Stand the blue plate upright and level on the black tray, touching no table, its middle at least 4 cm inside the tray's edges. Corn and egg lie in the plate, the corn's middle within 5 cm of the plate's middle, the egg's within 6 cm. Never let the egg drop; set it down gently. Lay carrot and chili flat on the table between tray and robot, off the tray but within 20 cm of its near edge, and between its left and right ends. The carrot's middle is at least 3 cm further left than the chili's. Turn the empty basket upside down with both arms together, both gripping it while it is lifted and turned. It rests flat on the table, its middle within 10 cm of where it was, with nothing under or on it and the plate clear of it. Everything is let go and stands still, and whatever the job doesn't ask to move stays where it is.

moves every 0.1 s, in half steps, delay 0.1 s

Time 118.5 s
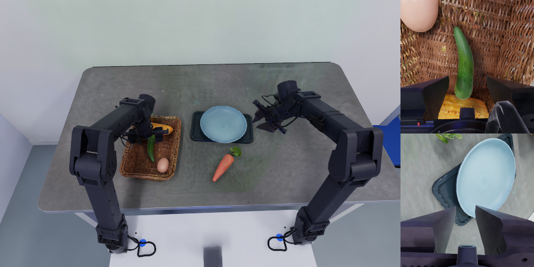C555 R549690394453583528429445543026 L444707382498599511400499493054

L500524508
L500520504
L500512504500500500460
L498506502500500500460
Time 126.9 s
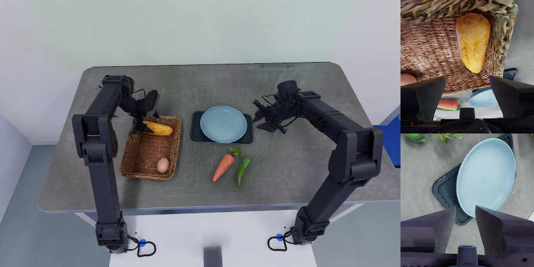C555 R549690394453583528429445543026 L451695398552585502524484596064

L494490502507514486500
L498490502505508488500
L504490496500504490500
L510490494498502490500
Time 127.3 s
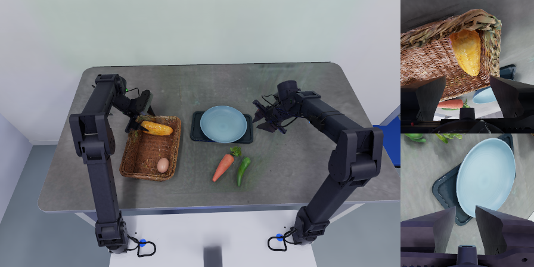C555 R549690394453583528429445543026 L447695399556583502531477592064

L512492495498500490500
L512492495498500492500
L512492497498500492500
L510492496498500492500
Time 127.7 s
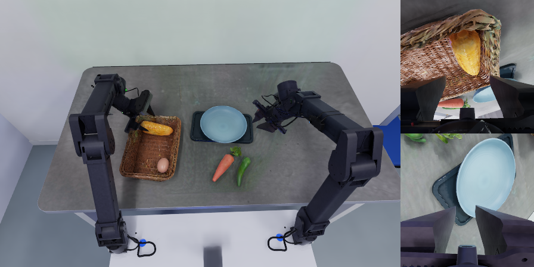C555 R549690394453583528429445543026 L447695399557582502531477592064

L508494496498500494500
L506496496
L502498498
hold
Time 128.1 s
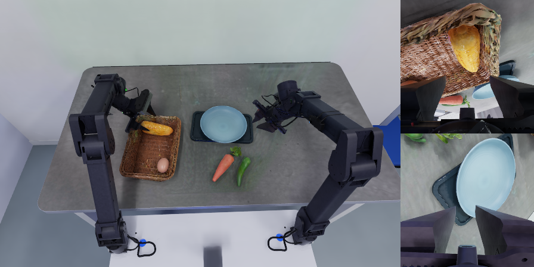C555 R549690394453583528429445543026 L448694399559581501530476592064

hold
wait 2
L508522504500490500500
L516544509500482500500
L515554519502486502500
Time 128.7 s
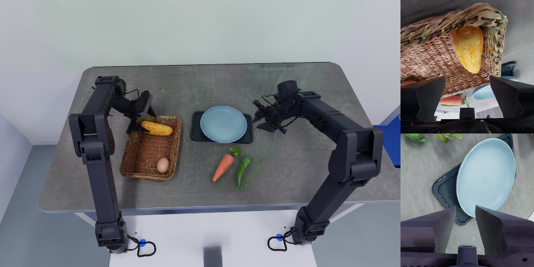C555 R549690394453583528429445543026 L449697398559581502527477594064

L511552525504492500500
L503544520
L501536512
L502522510
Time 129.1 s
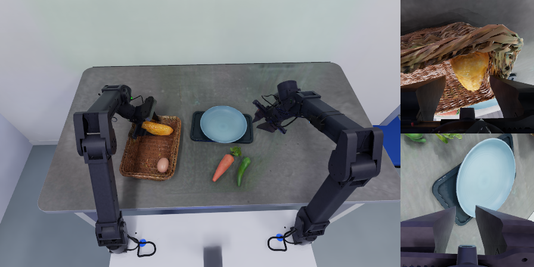C555 R549690394453583528429445543026 L450706401559580505523477595064

L502518510
L502514506500498502460
L502508504500498502460
L502506502500500502460
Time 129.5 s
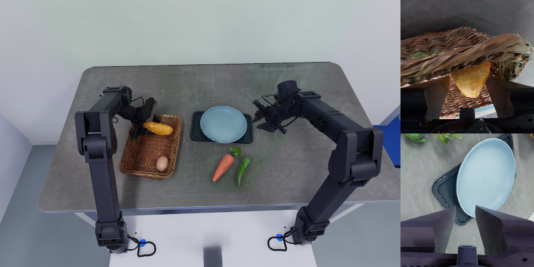C555 R549690394453583528429445543026 L451708402559580506522476595048

L500506502500500502460
L500506502500500502460
L500506502500500502460
L498480496
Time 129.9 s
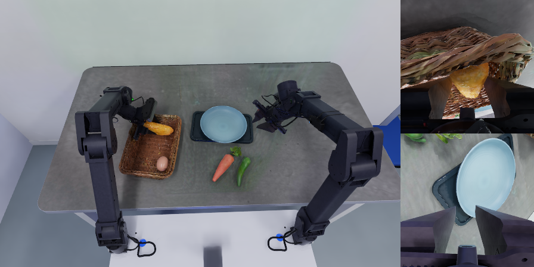C555 R549690394453583528429445543026 L451708402559580506522476595045

L496456490
L495434484
L495424484
L495442486
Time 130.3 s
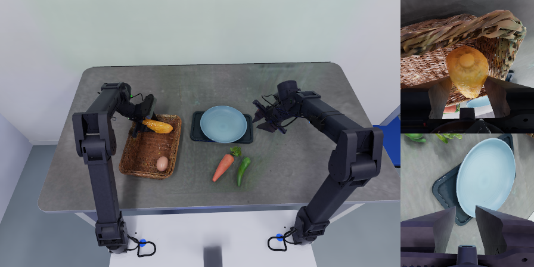C555 R549690394453583528429445543026 L451700400559581506522477595045

L495458488
L494470492
L494476494
L496482498
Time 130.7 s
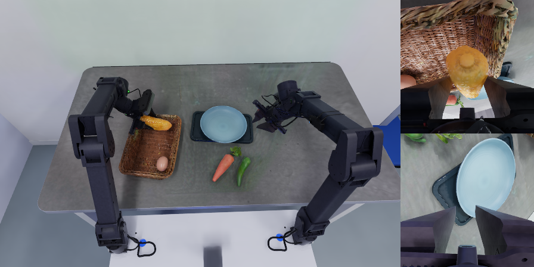C555 R549690394453583528429445543026 L450694398559581505522478595045

L496488498
L496492500
L496492500
L496492500
L496492500
L498492500
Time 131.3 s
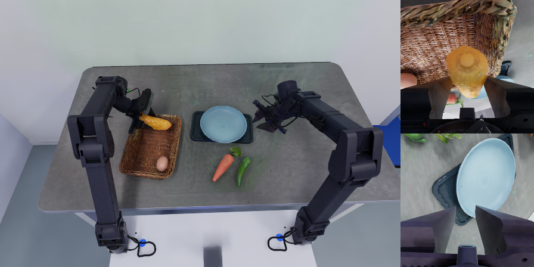C555 R549690394453583528429445543026 L450693398559581505522477595045

L500494500
hold
hold
hold
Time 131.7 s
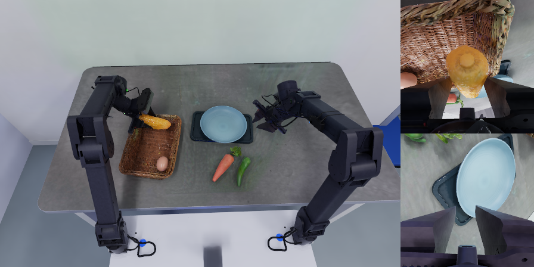C555 R549690394453583528429445543026 L450692398559581506522477595045

hold
L526496507500492500490
L551492512500486500490
L597490525500474500490
L623490532500464500490
L638494541500458500490
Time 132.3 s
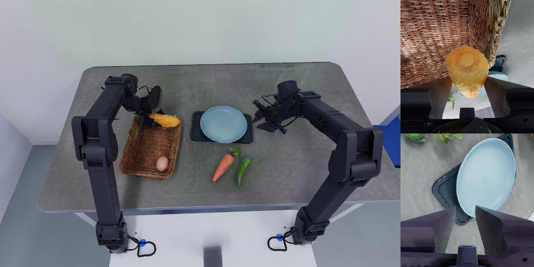C555 R549690394453583528429445543026 L462690400558581512513477596045

L638498545500454500490
L636508547500452500490
L636514547500452500490
L636516549500450500490
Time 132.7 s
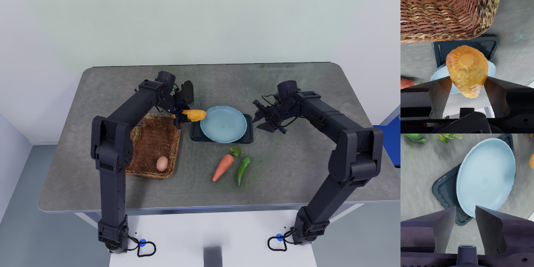C555 R549690394453583528429445543026 L489690406552582525490477597045

L636512549502450498490
L616528544502456498490
L596546537502462498490
L549562528502476500490
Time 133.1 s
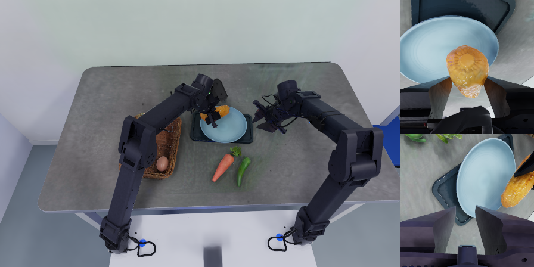C555 R549690394453583528429445543026 L515695412543582537466477591045

L517566519502486498490
L501548518504492498490
L501536516506494498490
L503522514506496498490
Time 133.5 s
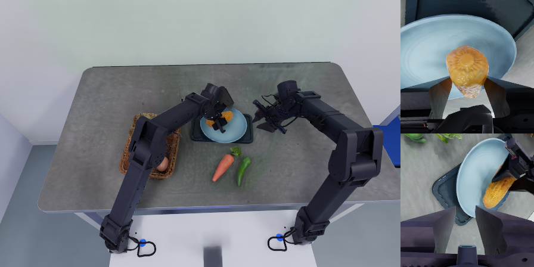C555 R549690394453583528429445543026 L518706414540583539460478589045

L503518512506498498490
L504510510504498498514
L504506510504498498514
L502506508502498500511
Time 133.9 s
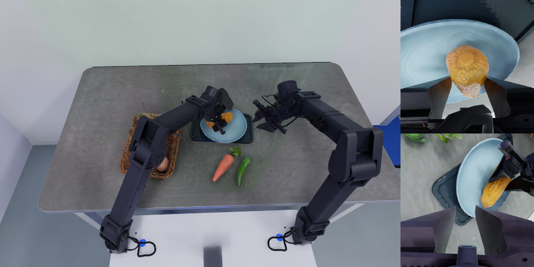C555 R549690394453583528429445543026 L518708414540582540459477588050

L502506508
L502506508
L502506508
L502502508
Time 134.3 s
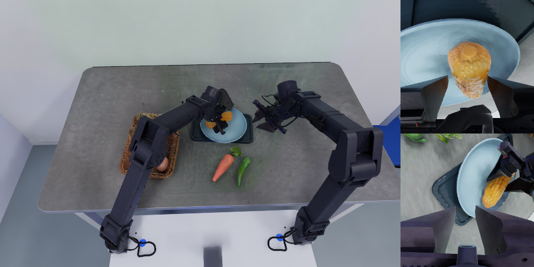C555 R549690394453583528429445543026 L519709414540582540459477588057

L502500506
hold
hold
hold
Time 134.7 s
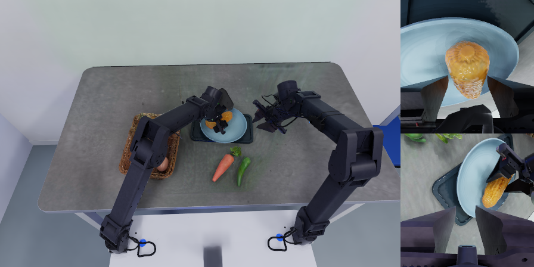C555 R549690394453583528429445543026 L519709415540582541459476588057

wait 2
L490474492
L483446481
L462412464500496498500
L444394451498490496500
L415428430490472490500
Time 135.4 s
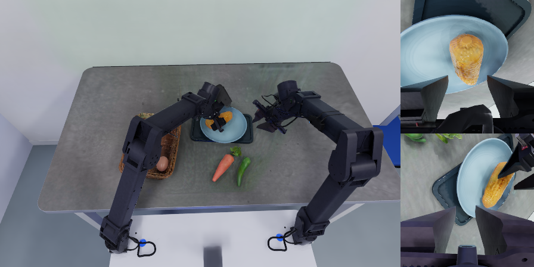C555 R549690394453583528429445543026 L514697411540581542457476587057

L394468413483456483500
L384500408479444479500
L384502410481440475500
L386500412483438475505
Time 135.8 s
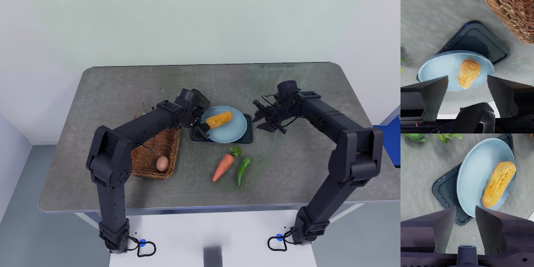C555 R549690394453583528429445543026 L494692393536583544433490573057

L386500412483438475505
L388504413481440475500
L388504413481442475500
L410504424485452479500
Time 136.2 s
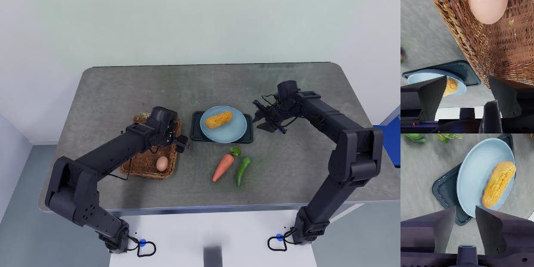C555 R549690394453583528429445543026 L471693376530583548409509542061

L429506435487462483500
L452504454488474489500
L466504466492482492500
L477502477494490494500
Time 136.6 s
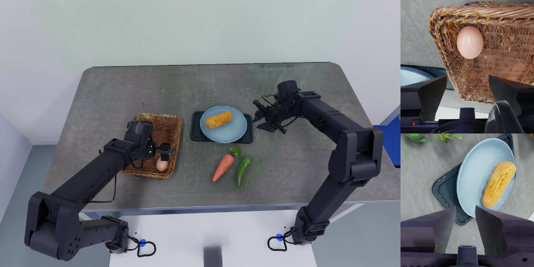C555 R549690394453583528429445543026 L458693365526584548404520518061

L485502483496492496500
L492500490
L496500492
L498500494
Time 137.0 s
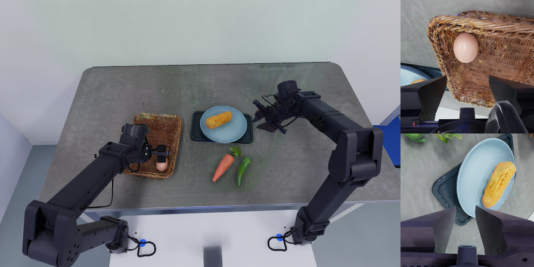C555 R549690394453583528429445543026 L456694363526584548403523513061

L498500494
L498498496
L498498496
hold
hold
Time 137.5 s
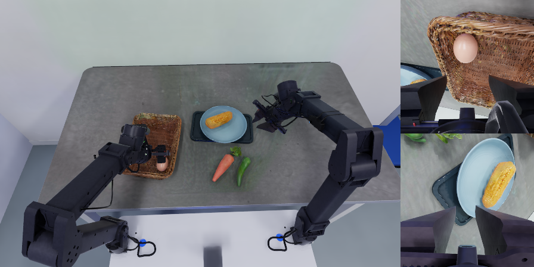C555 R549690394453583528429445543026 L455694363526584548403523513061

hold
hold
L506524498
L512550499
L516560501
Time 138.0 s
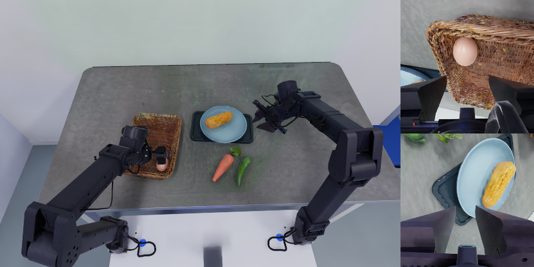C555 R549690394453583528429445543026 L456697362526584547404523513061

L518556505
L514540509
L510526510
L506516508
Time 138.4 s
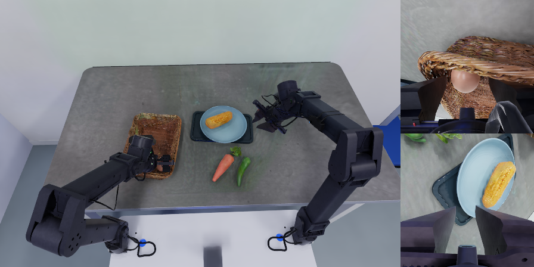C555 R549690394453583528429445543026 L459707361527585546404523513061

L506514502
L504510500500500500471
L504504500500502500471
L500502500500500502483
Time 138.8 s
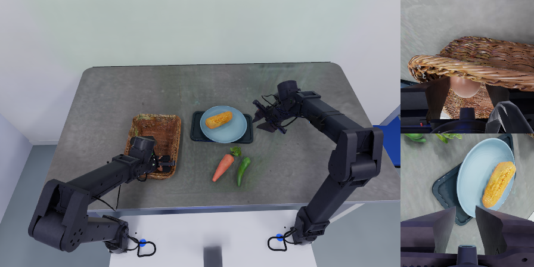C555 R549690394453583528429445543026 L459709362527584547404524513047

L500500500500500502488
L500500500500500502488
L500500500500500502488
L494474502
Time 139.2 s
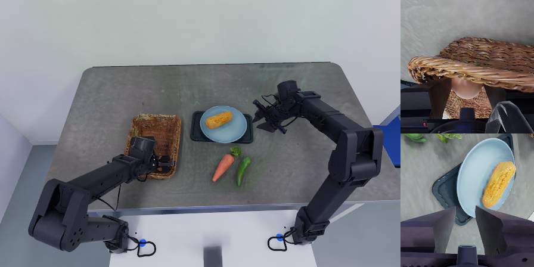C555 R549690394453583528429445543026 L459710362527584547404523513044

L488448501
L484430503
L482432499
L486448497
